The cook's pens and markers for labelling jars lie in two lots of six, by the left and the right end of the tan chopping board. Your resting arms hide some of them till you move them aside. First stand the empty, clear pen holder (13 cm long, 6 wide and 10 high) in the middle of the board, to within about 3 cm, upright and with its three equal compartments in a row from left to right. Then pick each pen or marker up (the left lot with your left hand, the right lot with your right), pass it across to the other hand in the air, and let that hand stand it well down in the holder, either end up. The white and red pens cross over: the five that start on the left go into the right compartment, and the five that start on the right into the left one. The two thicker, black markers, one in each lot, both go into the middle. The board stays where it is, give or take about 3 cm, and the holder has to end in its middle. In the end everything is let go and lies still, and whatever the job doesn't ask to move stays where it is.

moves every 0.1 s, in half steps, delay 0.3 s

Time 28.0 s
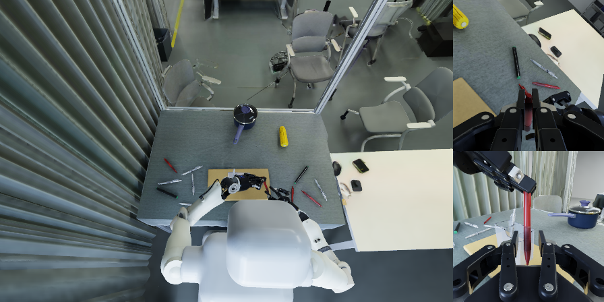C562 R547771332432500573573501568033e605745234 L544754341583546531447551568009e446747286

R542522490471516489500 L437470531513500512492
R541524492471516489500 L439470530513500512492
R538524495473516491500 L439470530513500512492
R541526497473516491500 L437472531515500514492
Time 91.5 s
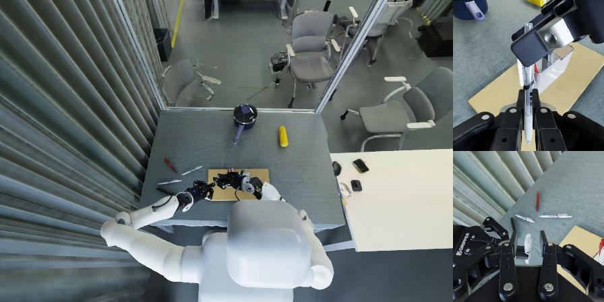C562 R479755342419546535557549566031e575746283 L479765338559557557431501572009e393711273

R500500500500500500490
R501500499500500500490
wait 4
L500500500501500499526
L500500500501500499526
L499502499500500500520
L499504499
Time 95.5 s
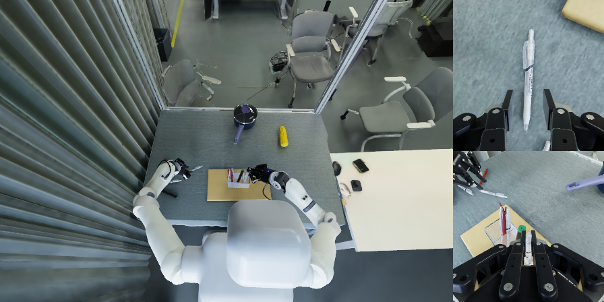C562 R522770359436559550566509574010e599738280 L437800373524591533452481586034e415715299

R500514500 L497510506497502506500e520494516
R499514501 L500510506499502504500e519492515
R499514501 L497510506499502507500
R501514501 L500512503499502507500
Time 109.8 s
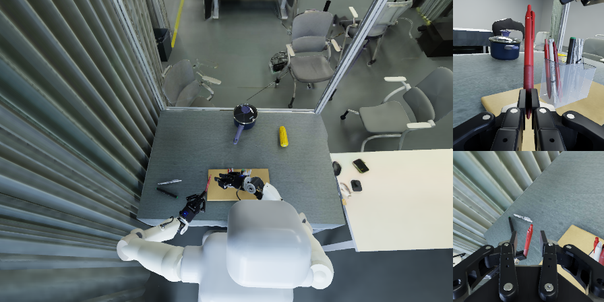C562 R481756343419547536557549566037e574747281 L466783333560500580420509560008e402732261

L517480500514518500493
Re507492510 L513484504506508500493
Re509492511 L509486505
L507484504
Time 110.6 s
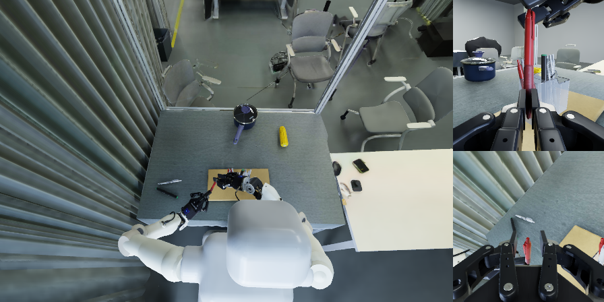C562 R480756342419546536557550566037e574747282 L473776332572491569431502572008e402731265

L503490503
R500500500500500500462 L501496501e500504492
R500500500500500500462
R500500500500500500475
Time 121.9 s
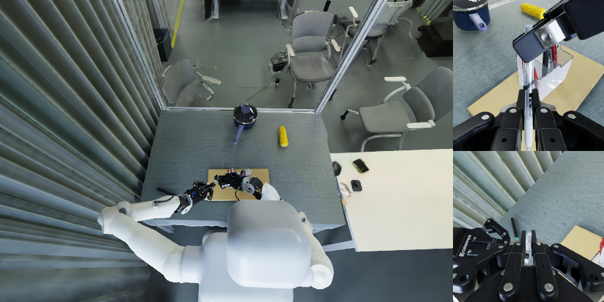C562 R479755342419546535557550566011e574747282 L479764338563549560430501572009e394701281

L501500499500500500526
L501500499500500500526
L500500500500500500519
R497496497
R497496497
hold
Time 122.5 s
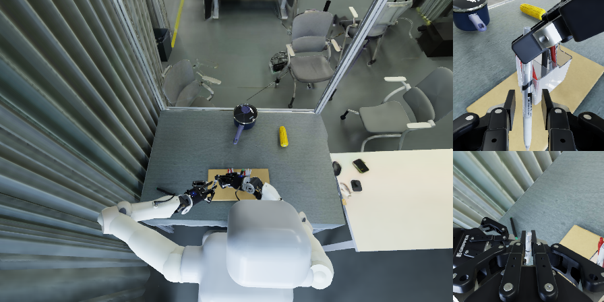C562 R480756343419546536557550565011e574747282 L479764338563549560430501572033e394700281

hold
R511492503503500497490 L487496490499504504500
R527486506505500494490 L475490482499510507500
R541480514508500491490 L454498484499514513500
R549478516508500488490 L439510489498518517500
R550476517510500487490 L431520498496518518500
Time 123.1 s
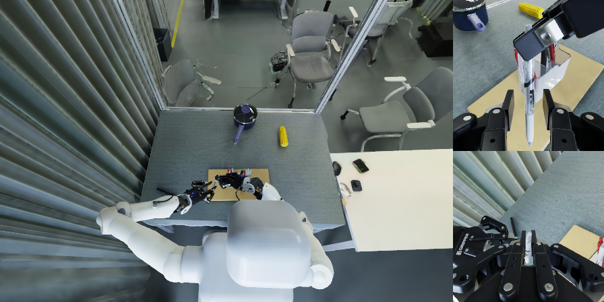C562 R481755342419547536557548566011e575746282 L478763336564550558432501574033e393699280

R550474517511500488490 L431524503496518518500
R550474517511500488490 L435528507498518520500
R549476516511500488490 L435532510498518520500
R550478514511500488490 L437532509496518518500
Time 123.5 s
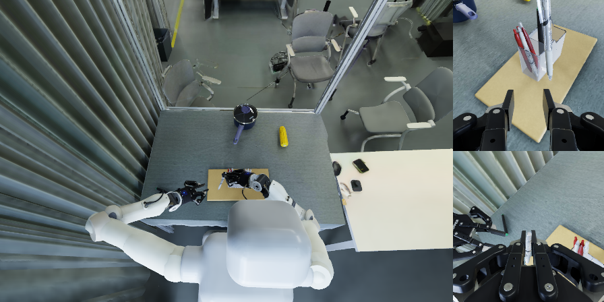C562 R490751345423551538561540569011e582743284 L467766334566559548444495583033e390693275

R551480516508500488490 L435532507498518517500
R553482517510500487490 L438532507498520517500
R551482516511500488490 L439532506496520518500
R553488514511500488490 L441532507496518518500
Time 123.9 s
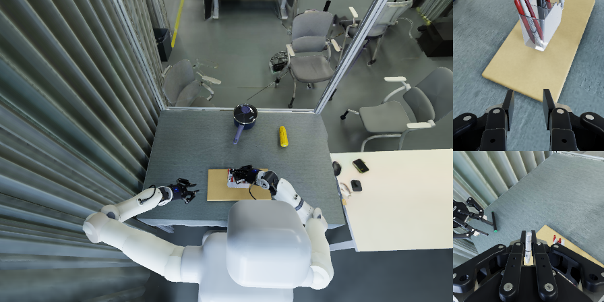C562 R502746348428555542564529571011e590739286 L453773335563569536459490591033e389691275

R554492515511500488490 L439532509496518518500
R554500515510500487490 L441532507498520517500
R554508515508500488490 L441532507498520517500
R540526510507500490490 L439534506495520517500
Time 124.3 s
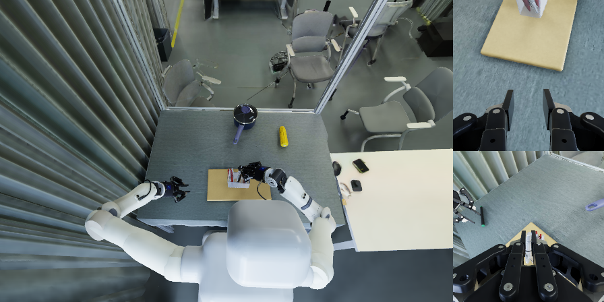C562 R511744351432557545565519573011e596736286 L442779336558577526473488596033e390691278

R529542508505500491490 L441532507495520517500
R511556500 L441532507496518518500
R504558498e495522476 L442532506496518518500
R501560496e492524476 L442534506496520518500
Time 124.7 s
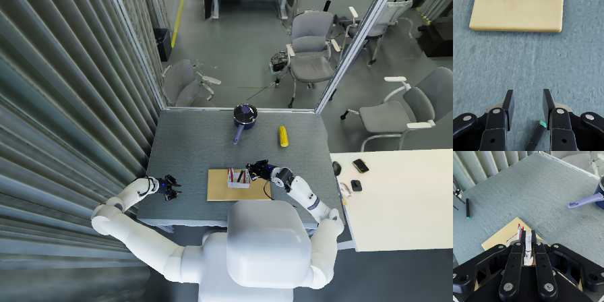C562 R520747353436559549566509574011e601734283 L430786337552584516490488599033e393693282

R500556497 L444534504496520518500e534508546
R501556496 L446536501495520517500e538510547
R498554493 L449532507496520518500
R500536494 L470522505497512511500
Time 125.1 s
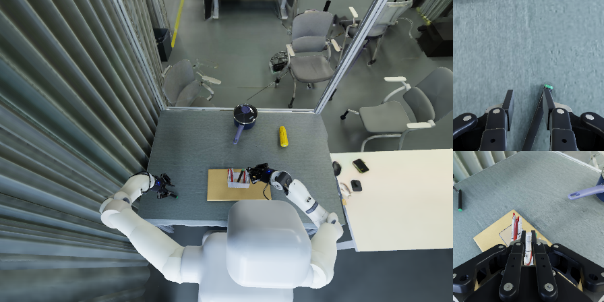C562 R521758354437560549566508575011e601737280 L418792338542590507506490599033e398696289

R498530496 L477524498497512511500
R500532497 L474526498498516514500
R500530494 L482522499496512510500e528512523
R498524496 L489520497497512509500e528508523
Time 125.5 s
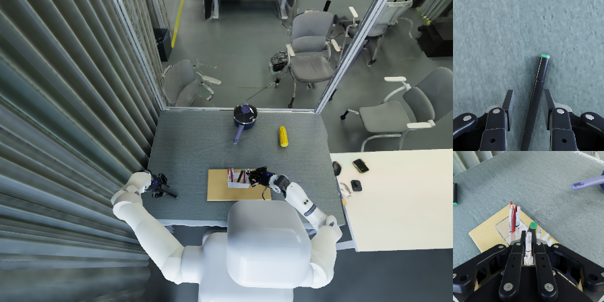C562 R521767353437560549566508574011e600739277 L410798340533594501518493598033e404698295

R498520496 L489518500497514511500
R498520496 L492516500497510511500
R500516497 L494514497497508509500
R500514497 L496514496499508507500
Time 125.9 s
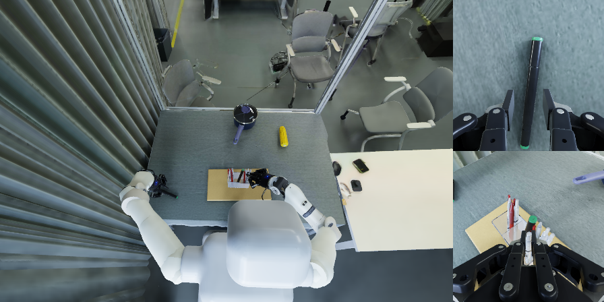C562 R522772353437560549566508574011e600740276 L406802339526597497528496596033e408701299

R500514497 L497514497499508507500
R500516497 L498516496497508506500
R499512499 L497512497499506504500
R499506499 L498506496
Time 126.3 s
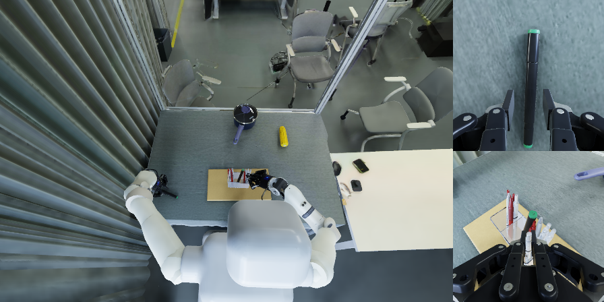C562 R522775352437560549566508574011e599741275 L405805340520598495534498594033e411703301

L497502497e507498507
Le507498507
hold
hold
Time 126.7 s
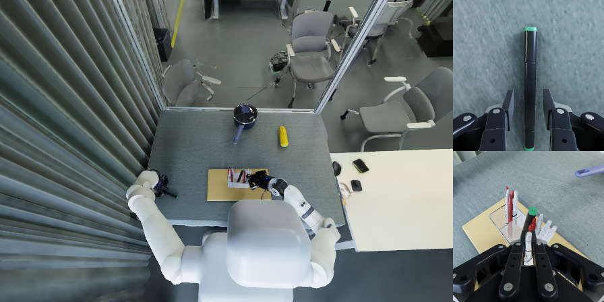C562 R522777352437560549566508574011e599741275 L405807339517598494537500593033e412704302

hold
hold
hold
hold
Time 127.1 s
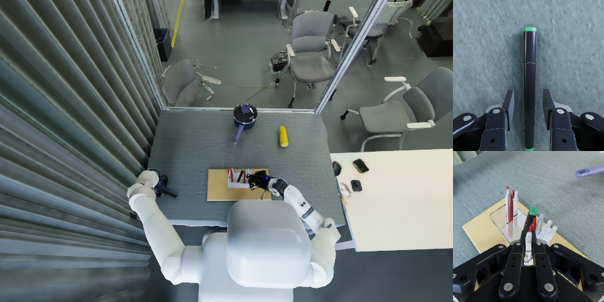C562 R522777352437560549566508575011e599741275 L405807339517598493537500593033e413704302

hold
hold
R500500500501500501514 L501510499
R500500500501500501513 L500518497
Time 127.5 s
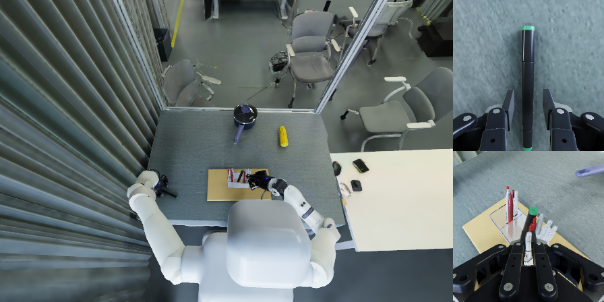C562 R522777352437560549566508575011e599741275 L405807339517598493537500593033e413704302

R504486496500502500510 L500524494
R508470494 L501524496
R511460494 L501518496500500500487
R513460493 L501510496500500500487
R504460493499500504500 L501504499500500500472
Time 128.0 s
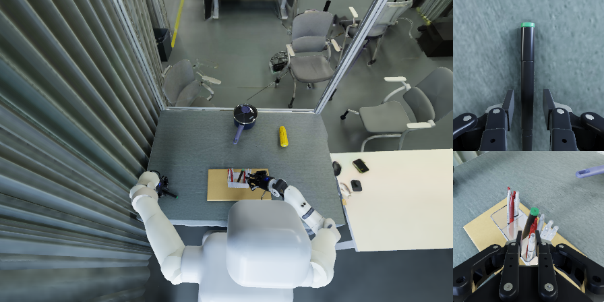C562 R522775351437560549566508574022e600741274 L404810339517598493537500593033e415707302

R498460493496500507500 L501502501500500500478
R489462495496500507516 L501484501499498499488
R481466493496500507516 L501466499499498499488
R471470492495500509510 L511448500503488489488
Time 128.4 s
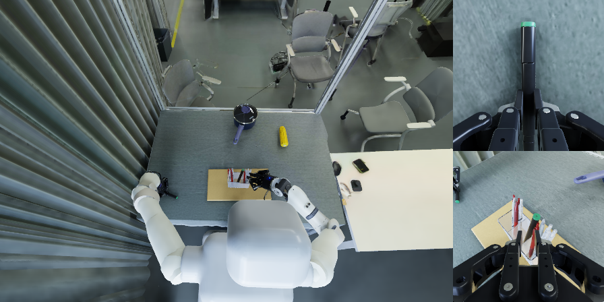C562 R523768349436560548566511574022e602740274 L405811339517598493537500593014e415708302

R467474494495500509500 L525438499505480480490
R463478495496500507500 L542444499506476476490e466436487
R463480495497500509500 L555452497505476474490e473446485
R462484494496500510500 L556462493505478477490
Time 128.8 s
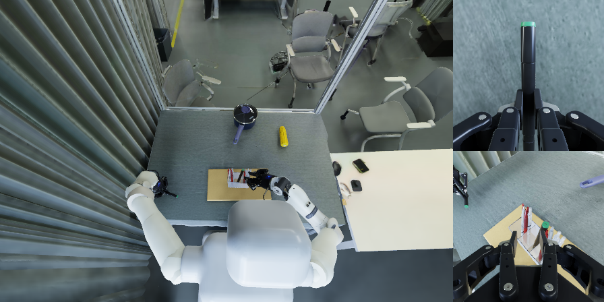C562 R519762347433559546565518573037e601740275 L407804338522597494532498595014e411701301

R462488494495500509500 L561466494506478476490
R459488494495500509500 L568470492505478474490
R460490495495500509500 L568472492504476476490
R460492495493500507500 L568476492504476476490
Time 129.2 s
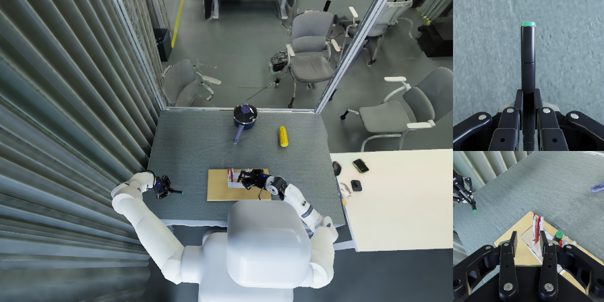C562 R511759346430556544565524573037e596742277 L418795337539592504514490599014e404692297

R460492495493500507500 L568478492505478474490
R459492497495500509500 L568480490505478474490
R460494495495500509500 L568482487504478476490
R459494497495500509500 L569482488504478476490
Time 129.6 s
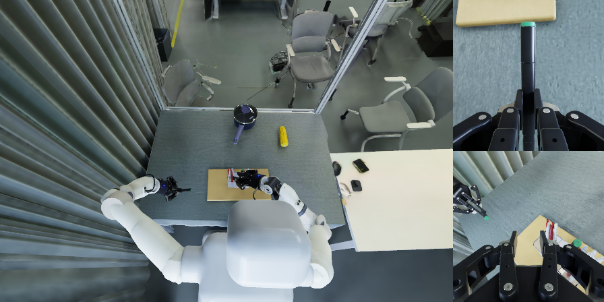C562 R503757345427554541563531571037e591743279 L432790337554583515494486599013e400689292

R459496497495500509500e465514500 L568482490504478476490
R459496497495500509500e463512498 L566482488502478474490
R460496495495502509500 L568482487502478474490
R462496497495502509500 L568480490504478476490
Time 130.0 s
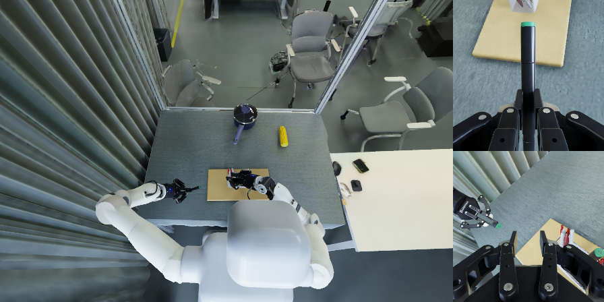C562 R495757344424552539561537570037e585745280 L446785336564572528475484596013e397690288

R460498495495500509500 L568476490504478476490
R463498495495500509500 L568474492504478473490
R466498495495500509500 L568472492504478473490
R470498497495500506500 L562470495502478474490
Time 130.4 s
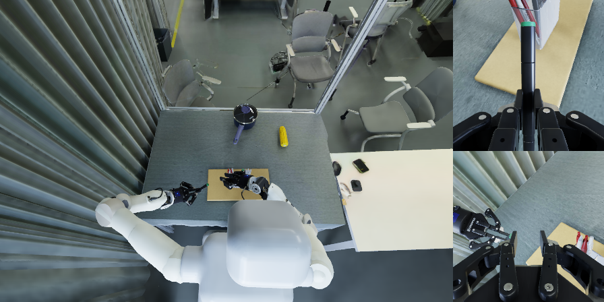C562 R487756343421549537559543568037e578747280 L459781335569559542457487589013e396693286

R476498496496500504500 L554470496502480477490
R486498500 L534482496502488486490
R496498502 L525482499501488484490
L523476505501484482490
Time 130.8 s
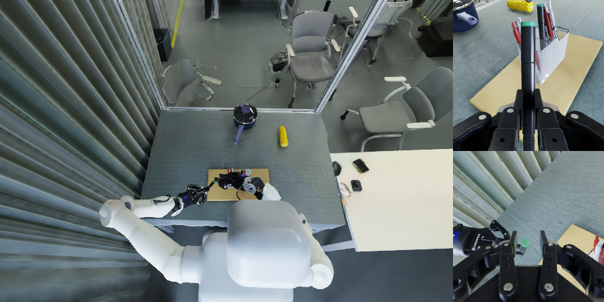C562 R481756342419547535557548566037e573748280 L471774335570544556440494580013e396698286

L521480501501488484490
Re512494508 L514484502501494493490e497512492
Re513492510 L510484504e496504493
L507484504
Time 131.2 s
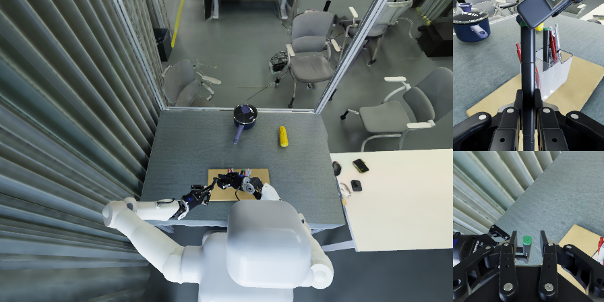C562 R480756342419547535557549566037e572748281 L476769336568535564431500573013e397701286

L506486503
L506486505
L506486505
L506484505
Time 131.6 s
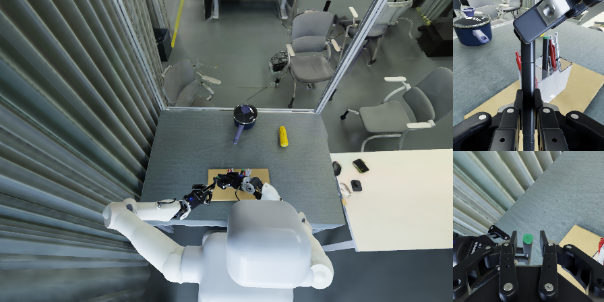C562 R480756342419546535557549566037e573747281 L478767337568534565431501572013e397702285

L504488504
R500500500499502501462 L501492501
R500500500499502501462
R499500499500500500475e507494507
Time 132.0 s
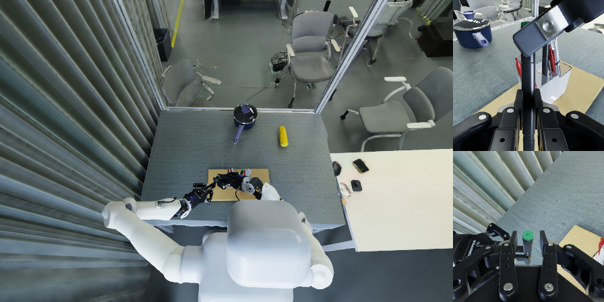C562 R480756342419546535557549566037e573747282 L479765338568534565431501572013e397701285

R500502500500500500485e507494507
R500502500500500500485
R500502500500500500485
hold
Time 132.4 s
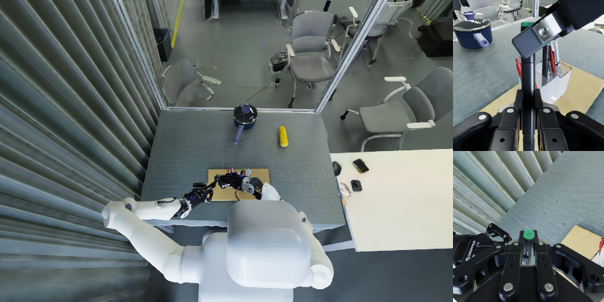C562 R479756342419546536557550565016e574747282 L479765338568534565431501572014e396700285

hold
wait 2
L501500501501500499522
L501500501501500499522
L500502500500500500517
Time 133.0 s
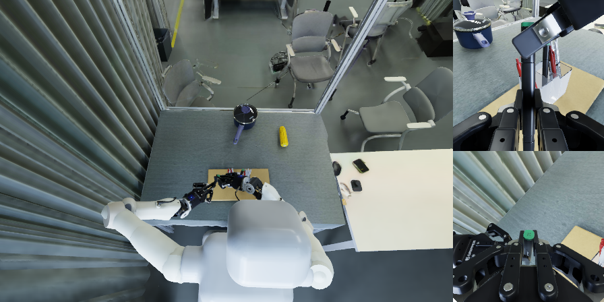C562 R479755342418546536557550566016e574746282 L479765338568534565430501572013e396700285

L499504499
L499504499
hold
hold
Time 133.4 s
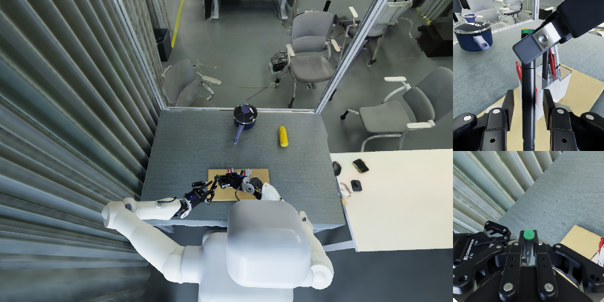C562 R479756342419546536557550566015e574746282 L479764338568533565431501572033e396700285

R511490505503500497490 L491498492500500500537
R524482512505500491490 L484494485500500500537
R540472522510500487490 L478490485499500499524
R549464524512498484490 L477490486499500499506
